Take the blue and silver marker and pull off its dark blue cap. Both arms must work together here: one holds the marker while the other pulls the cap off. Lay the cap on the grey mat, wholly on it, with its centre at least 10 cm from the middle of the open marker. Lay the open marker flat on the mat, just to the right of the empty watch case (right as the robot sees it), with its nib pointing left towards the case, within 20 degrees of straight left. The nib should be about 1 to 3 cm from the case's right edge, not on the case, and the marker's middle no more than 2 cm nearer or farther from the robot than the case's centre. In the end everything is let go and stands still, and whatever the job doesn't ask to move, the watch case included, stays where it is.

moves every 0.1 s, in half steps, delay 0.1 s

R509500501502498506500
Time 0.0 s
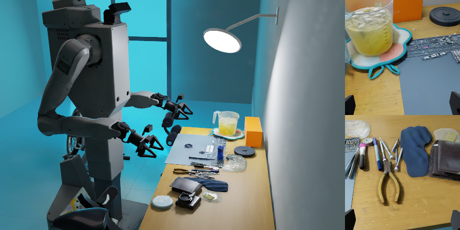C520 R485693647586540468465501406089e339678707 L528689763588537470466503406089e376677812

R516496503502496512500 L501496497
R539490503503492520486 L501494497
R559486504505488524486 L502496499
R572480503506486523483 L501496497
R573478501505488524491 L501496497
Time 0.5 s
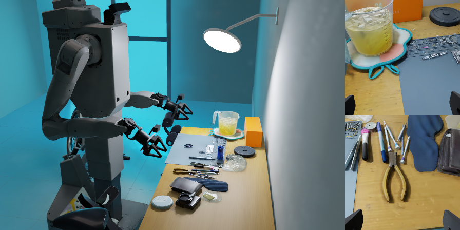C520 R491694648579555474470499405072e347682700 L528689763588537470466503406089e376677812

R564492500503488526485
R546488502503492514490e519480263
R544498499503488525495e531446186
R556506494503486537491e575418148
R576506491505482547491e623390128
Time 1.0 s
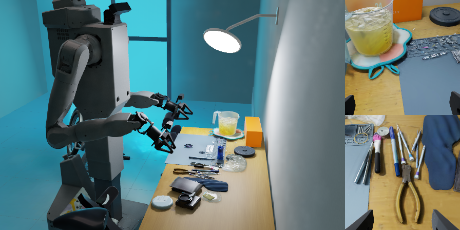C520 R502691650575563481475500403052e359684678 L528689763588537470466503406089e376677812

R586510492506480556485e663364127
R591518481505478566490e695336134
R590532467502478576485e718312149
R592542455501478583491e738286169
R586556445493484579492e732290205
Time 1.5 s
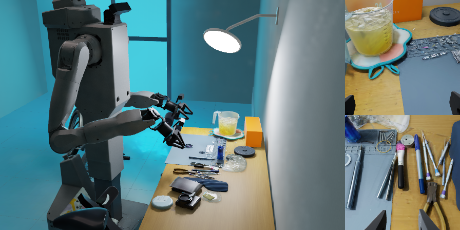C520 R515690657572569493485505401027e372679650 L528689763588537470466503406089e376677812

R583570431483490575500e725300242
R574578413467498566500e706310273
R568582400454506553500e687322303
R559586389450510544500e668332325
R547574385453512539500e646340342
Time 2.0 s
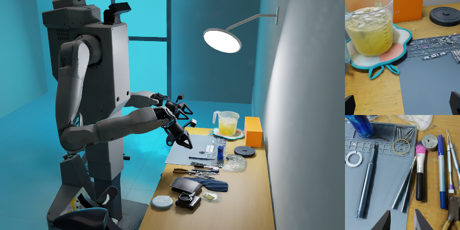C520 R524694663563578497493502400022e388670633 L528689763588537470466503406089e376677812

R539572381452514533500e629352363
R530560380457516527500e611362380
R527554383463516522500e594376397
R524546393470514517500e579390413
R520538403475512513500e564408432
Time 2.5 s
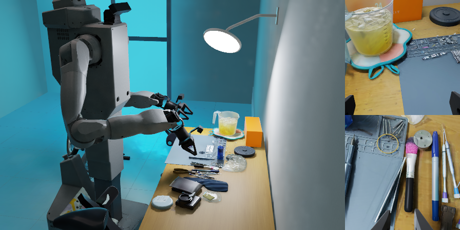C520 R529703659554583487493489401022e401658620 L528689763588537470466503406089e376677812

R517524419482510509500e550424445
R515514437487508505500e539442460
R516504458492506501500e527460475
R518498479
R509498497
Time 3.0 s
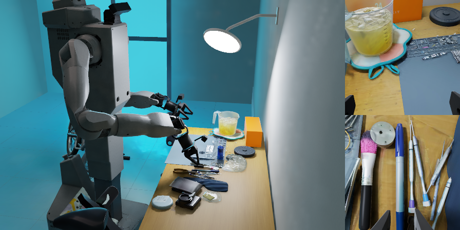C520 R532709646549584475488478403022e409646612 L528689763588537470466503406089e376677812

R502502506
R499502509
R499502509
R496504508
R496502508
R498502505
R500502504
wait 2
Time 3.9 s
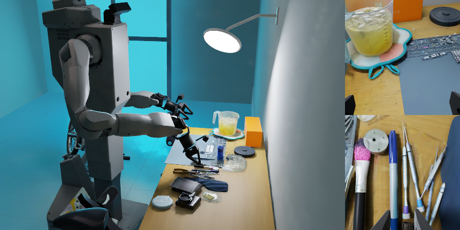C520 R533708645549583475488478403022e410646612 L528689763588537470466503406089e376677812

hold
hold
R501516508500498500500
R504532518500496500500
R507534514
R510530503
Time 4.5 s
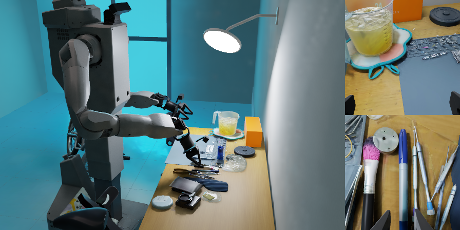C520 R533711648550584477490479403022e411646613 L528689763588537470466503406089e376677812

R512516491e516490496 L500500496500504500500
R511512490e515484494 L502500493501508502500
R514502491 L501500485503516501500
R513504489 L502500476504524500500
R508506493 L502500471505526502493
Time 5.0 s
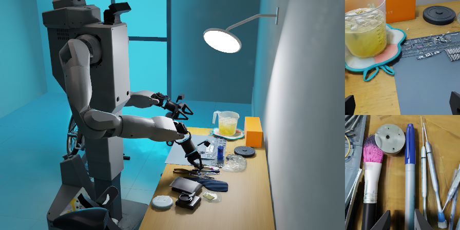C520 R535716648550584477490479403022e414646613 L528689761585538464459504409089e378677815

R506508500 L503502467505526502493
R506506498500500500493 L504500464504526500493
R506508498500500500493e511488494 L502502465505526502500
R502506495500500500481e510486492 L503504469505526502495
R503504490500500500485 L503502467505528502500
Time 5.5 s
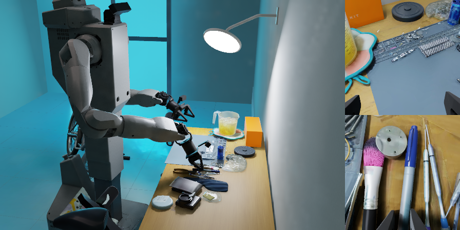C520 R537717648550583477490479403012e415645613 L527690752574541447439506421078e389678826

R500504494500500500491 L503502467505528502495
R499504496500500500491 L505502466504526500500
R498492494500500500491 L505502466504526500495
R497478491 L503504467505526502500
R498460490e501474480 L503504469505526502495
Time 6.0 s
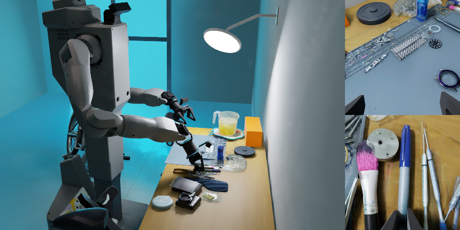C520 R537717648551583477490480403009e416644612 L527691743558545432422506438070e402678835

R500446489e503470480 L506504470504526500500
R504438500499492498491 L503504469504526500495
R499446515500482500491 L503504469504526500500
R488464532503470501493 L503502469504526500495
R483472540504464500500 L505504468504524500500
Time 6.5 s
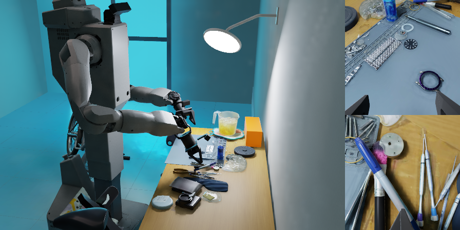C520 R535707651551585484500481402000e415638608 L526693734539549422409506458062e416677840

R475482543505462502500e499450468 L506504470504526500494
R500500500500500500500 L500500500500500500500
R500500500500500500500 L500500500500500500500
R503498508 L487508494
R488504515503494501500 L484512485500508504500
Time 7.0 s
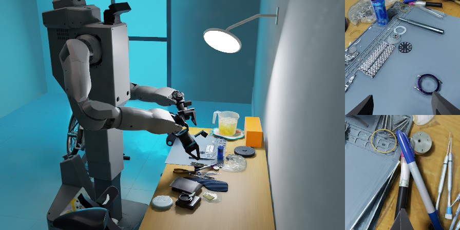C520 R532706657551586494515484402000e415633605 L525694731530550419405506468055e423676842

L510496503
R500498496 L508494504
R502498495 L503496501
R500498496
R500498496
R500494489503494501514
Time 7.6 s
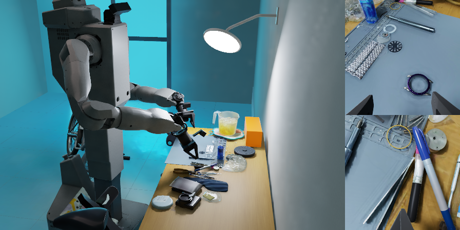C520 R531707659551586496518485403000e414632604 L525695730528551419405505470055e424676842

R501490480504486500513
R504482460507478502518
R508476442509474501508e491434463
R509478450506484498504e496446472
R515476454505486496507
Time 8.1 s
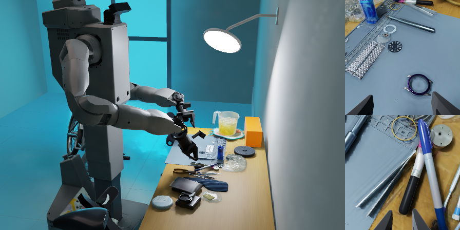C520 R529707654547588510534493406018e412626600 L525695730529551419405505470055e424676842

R511482462508482497507
R507488467506482500500
R506490476504490499500
R511496477502492499500
R508504486504488500500
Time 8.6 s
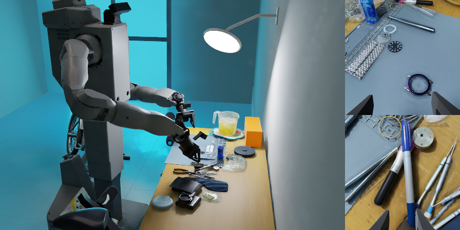C520 R530704646546586521545498411024e411619597 L525695730529551419405505470055e424676842

R508506488504490500500e501508504
R511504496e500516506
R509510507
R505518513
R502516512
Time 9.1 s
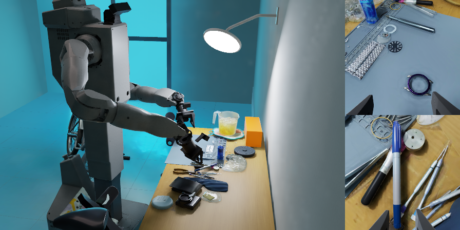C520 R533705644545586525549499413024e412620597 L525695730529551419405505470055e424676842

R503508508
R501500504
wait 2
R501500504
hold
R507510508
R511520513
R513528517
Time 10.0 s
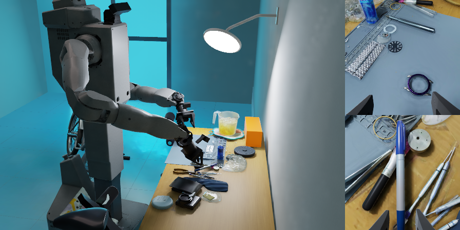C520 R534708645545586525550500413024e413621598 L525695730529551419405505470055e424676842

R510528516
R507520508
R508516504
R509512501e503518509
R507512502e502518510
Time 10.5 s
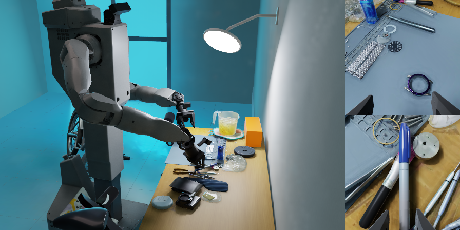C520 R536712647545586526550500414024e416624601 L525695730529551419405505470055e424676842

R499518509
R503516508
R504510505500498500494
R501508504500498500494
R501504502500500500477
